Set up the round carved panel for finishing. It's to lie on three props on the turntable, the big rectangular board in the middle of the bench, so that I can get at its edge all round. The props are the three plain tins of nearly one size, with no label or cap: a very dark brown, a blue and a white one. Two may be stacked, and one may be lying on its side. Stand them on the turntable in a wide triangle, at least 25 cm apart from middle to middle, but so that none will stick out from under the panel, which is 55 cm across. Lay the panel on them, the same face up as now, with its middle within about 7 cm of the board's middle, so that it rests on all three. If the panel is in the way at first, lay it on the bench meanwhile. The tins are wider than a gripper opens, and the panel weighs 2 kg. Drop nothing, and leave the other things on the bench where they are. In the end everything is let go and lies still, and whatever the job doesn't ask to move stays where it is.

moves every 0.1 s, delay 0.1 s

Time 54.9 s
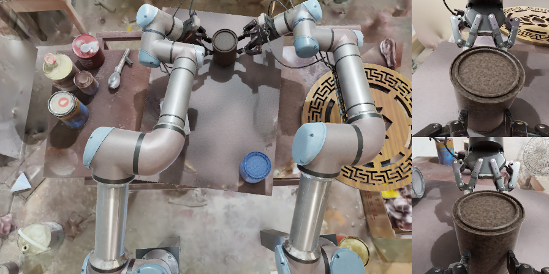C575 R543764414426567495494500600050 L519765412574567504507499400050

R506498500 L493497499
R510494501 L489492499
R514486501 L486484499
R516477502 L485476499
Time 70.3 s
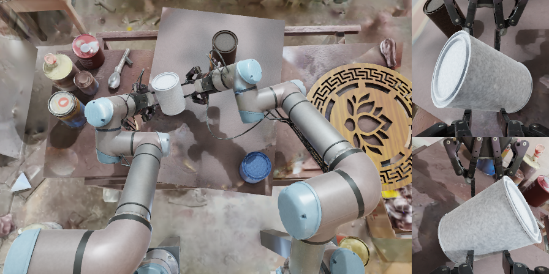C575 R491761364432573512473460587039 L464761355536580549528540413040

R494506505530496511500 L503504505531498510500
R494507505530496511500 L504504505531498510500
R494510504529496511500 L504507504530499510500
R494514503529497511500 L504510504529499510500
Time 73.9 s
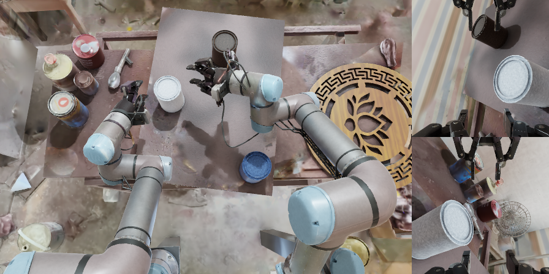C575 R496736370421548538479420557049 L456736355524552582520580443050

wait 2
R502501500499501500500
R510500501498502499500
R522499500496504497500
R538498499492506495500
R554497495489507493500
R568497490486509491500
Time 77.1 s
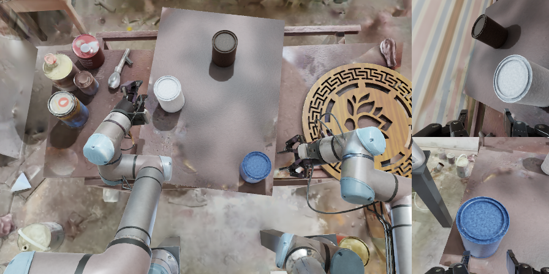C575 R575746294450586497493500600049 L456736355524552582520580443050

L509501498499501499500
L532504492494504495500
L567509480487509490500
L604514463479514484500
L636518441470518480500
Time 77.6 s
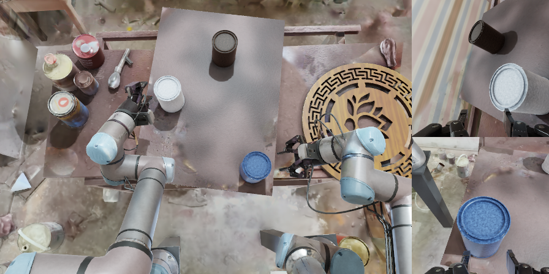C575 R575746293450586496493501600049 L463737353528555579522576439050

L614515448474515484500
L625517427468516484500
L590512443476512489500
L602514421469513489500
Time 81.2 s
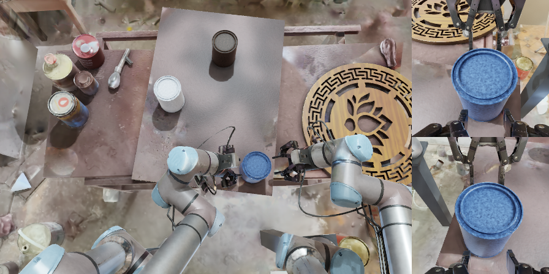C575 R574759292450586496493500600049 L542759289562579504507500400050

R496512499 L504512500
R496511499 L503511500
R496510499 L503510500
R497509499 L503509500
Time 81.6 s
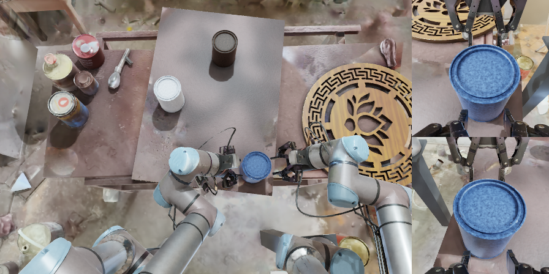C575 R573762292450586496493500600049 L542762289562579504507500400050

R497508499 L502508500
R498507499 L502507500
R497506499 L502506500
R497506499 L503506500
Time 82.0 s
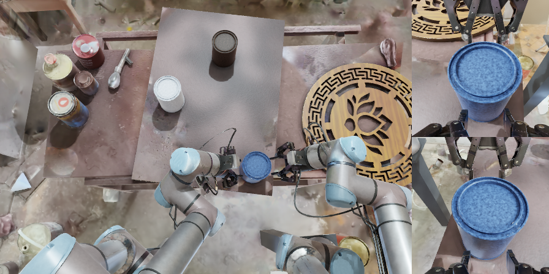C575 R572763292450586496493500600049 L543764289562579504507500400050

R497505499 L503505500
R497505499 L503505500
R497504499 L503504500
R497504499 L503504500
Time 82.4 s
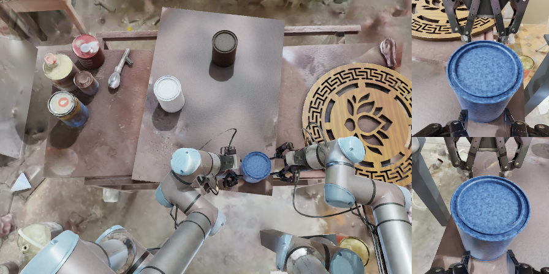C575 R572764292450586496493500600049 L543765289562579504507500400050

R497504499 L503504500
R497504499 L502504500
R497503498 L503503500
R496503498 L503502501
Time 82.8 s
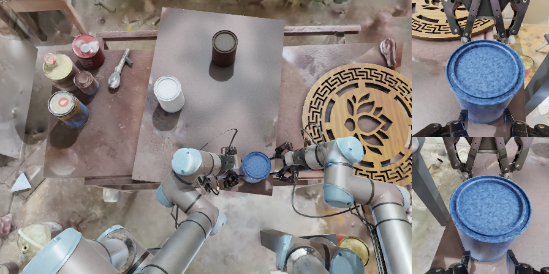C575 R571765292450586496493500600049 L544765289562579504507500400050

R496502498 L504502501
R495502499 L504502501
R495502499 L504501501
R496502499 L504500501
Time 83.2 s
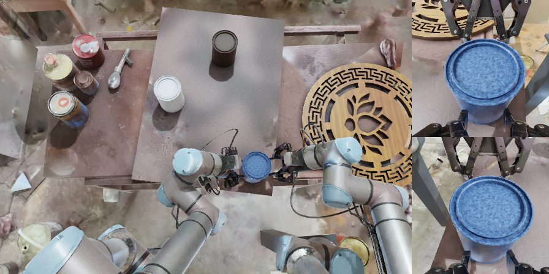C575 R570765291450586496493500600049 L545766289562579504507500400050

R497501499 L503500501
R498501499 L503500501
R498501498 L503500500
R498501498 L503499500
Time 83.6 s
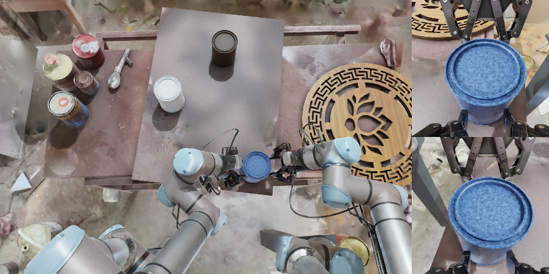C575 R570766292450587497494500600049 L545766290561579504507500400050

R498501498 L502499500
R498501498 L502499500
R498501498 L502499500
R498501498 L502499500
R498501498 L503499500
R498501498 L503499500
R498497498 L503495500
R497493498 L503491500
R497486499 L503484501
R497479500 L503477502
R497478504 L503476505
R497479506 L502477507
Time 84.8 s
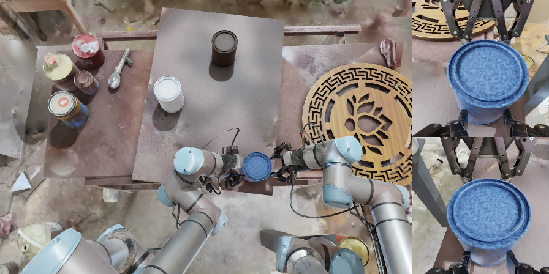C575 R570763291450587496493501600050 L545764290561579504507500400050

R495475518 L499473520
R492471530 L497468531
R490467540 L495464542
R489465547 L494461549
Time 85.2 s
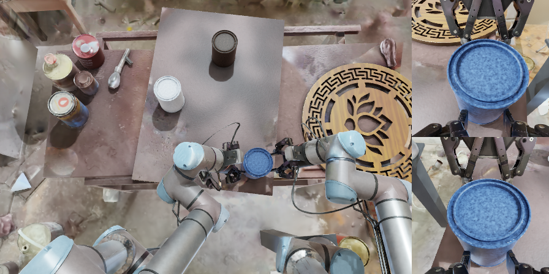C575 R569757295450587496493500600050 L545758293561579504507500400050

R488463551 L493460552
R488463552 L493460554
R488464551 L493461553
R488465549 L493462551
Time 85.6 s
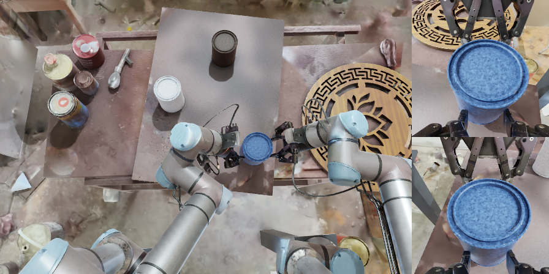C575 R567748309450587496493500600050 L542749307561579504507500400050

R490473538 L495470539
R492481527 L497478528
R494488516 L499485517
R495494508 L500491509
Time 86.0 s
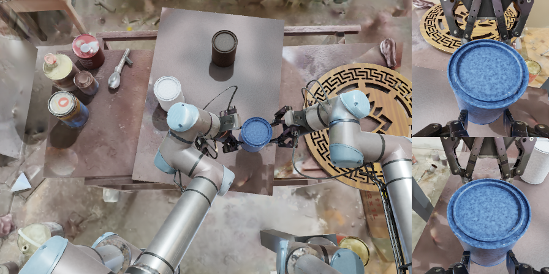C575 R566742317450587496493500600050 L541743315561579504507500400050

R496497503 L501494505
R497498501 L502496503
R497499500 L502497502
R497499500 L502497501
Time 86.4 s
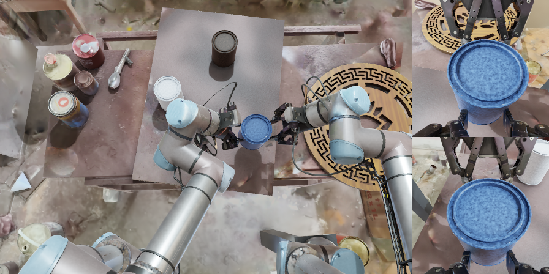C575 R565741319450587496494500600050 L541742317561579504507500400050

R497499499 L502497501
R497500499 L502498501
R496503504 L501501505
R495507509 L501505510
R495510513 L500508515
R494512516 L500510518
R494513518 L499511519
R494514518 L499512519
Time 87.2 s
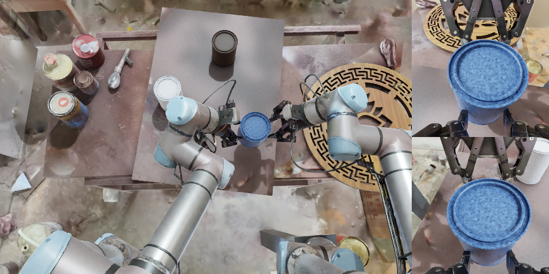C575 R565743322450587496494501600050 L540744320561579504507500400050

R493514518 L499512520
R493514519 L499512520
R493514519 L499512520
R493514519 L499512520
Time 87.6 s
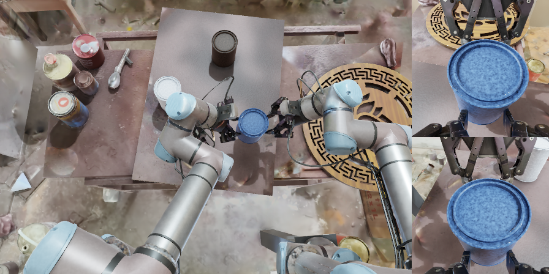C575 R564746326450587496493501600050 L539747324561579504507500400050

R493514519 L499512520
R494514519 L500512520
R494514519 L500512520
R494514519 L500512520
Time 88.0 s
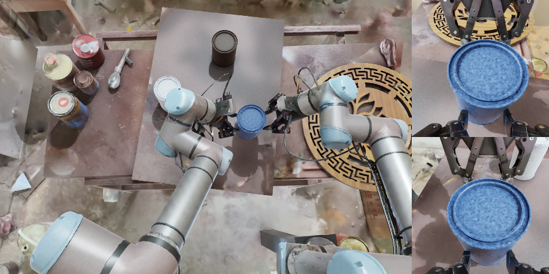C575 R563750331450587496493501600050 L538751330561579504507500400050

R493515519 L499513520
R493515519 L499513520
R493515519 L499513520
R493514518 L500512520
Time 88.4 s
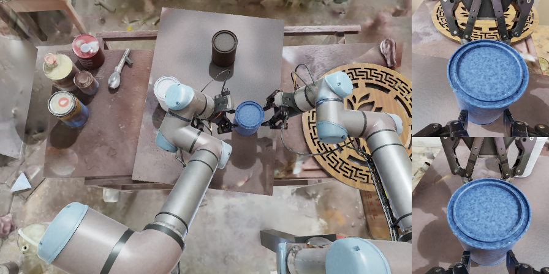C575 R563754336450587496493501600050 L538754334561579504507500400050

R494516517 L500514518
R494517515 L500515516
R495514510 L501512512
R495516507 L501514508
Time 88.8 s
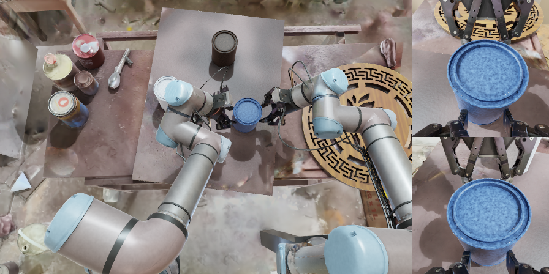C575 R562758340450587496493501600050 L537759338561579504507500400050

R496517505 L502516506
R496515503 L502513504
R497515501 L502513502
R497514499 L502512501
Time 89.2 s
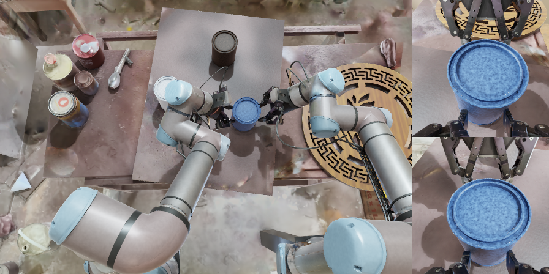C575 R562761342450587496493500600050 L537762340561579504507500400050

R497512499 L502511500
R497511499 L502509500
R498509499 L501508500
R498508499 L501506500
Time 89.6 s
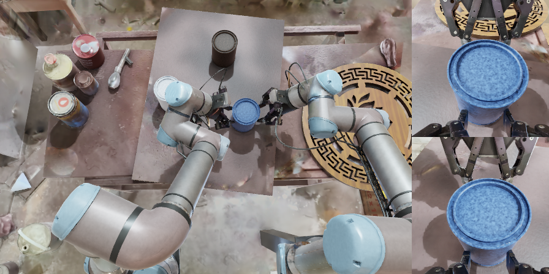C575 R562764342450587496494500600050 L537765340561579504507500400050

R499506499 L501504499
R499504499 L501503499
R501503499 L499501499
R502502499 L497501499
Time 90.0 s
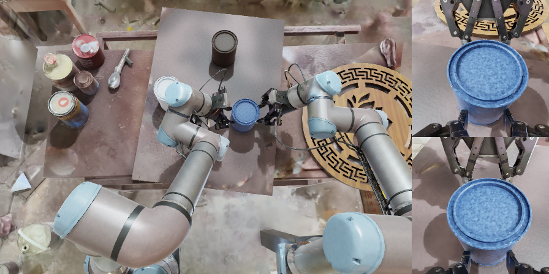C575 R562765342450587496493500600050 L537766340561579505507500400050

R507497499 L493496499
R511493500 L489492499
R514485500 L486484499
R516476501 L484476499
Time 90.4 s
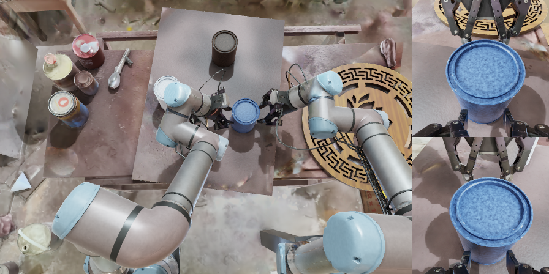C575 R563765341450586496493501600049 L535765340562579504507500400050

R514460501 L486461499
R512447501 L488446500
R510435501501500500538 L490434500500500500537
R509428500501500500538 L491427500500500500537
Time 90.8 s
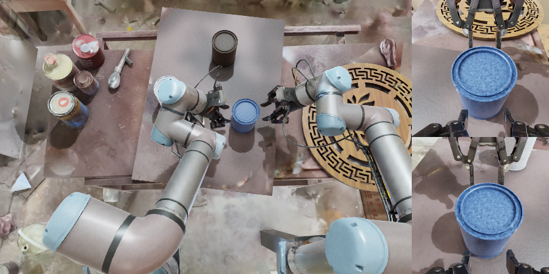C575 R566757342450586496493501600049 L532757339562579504507500400050

R508424500501500500538 L492423500500500500537
R508422500500500500538 L492421500500500500537
R506440500500500500527 L494439500500500500530
R504458500500500500513 L496457500501500500515
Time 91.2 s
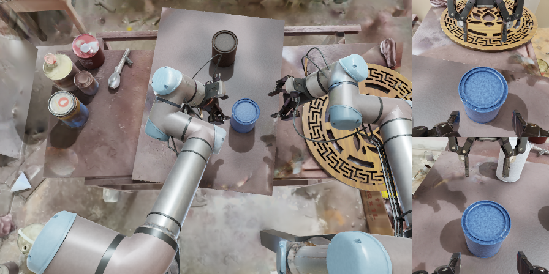C575 R568740342450586496493500600081 L530740339561579504507499400079

R503476499 L498475500
R502487499 L499486500
R501493500 L499493500
R501497500 L499496500
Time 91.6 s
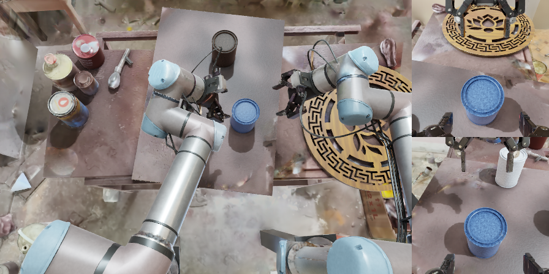C575 R569732342450586496493501600087 L530732339562579504507500400087

L499497500
hold
R500502500
R500502500
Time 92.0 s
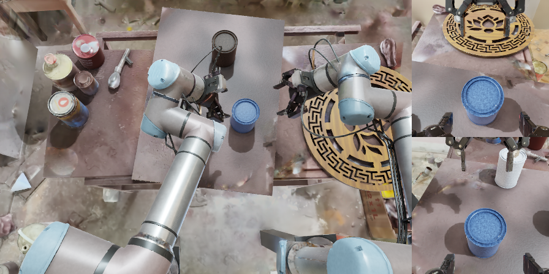C575 R569731342450586496493500600087 L530731339562579504507500400087

R500502500
R500502500
R500502500
R500501500
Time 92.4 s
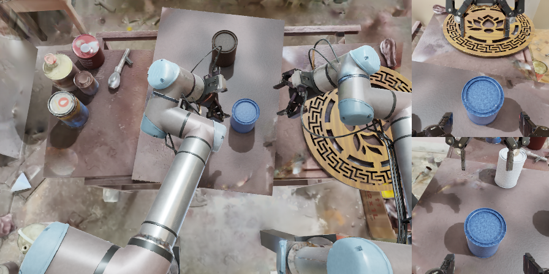C575 R569731342450586496493500600087 L529731339562579504507500400087

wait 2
R500480500 L501481500
R500460500 L501461500
R500461500 L501461500
R500467500 L500467500
R499478500 L500479500
R499488500 L500489500
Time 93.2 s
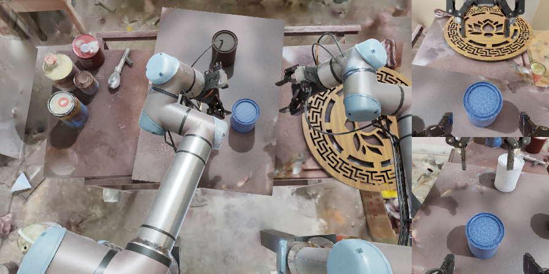C575 R569723342450586496493501600087 L530723339561579504507500400087

R499492500 L500494500
R500496500 L500496500
R500498500 L500498500
hold
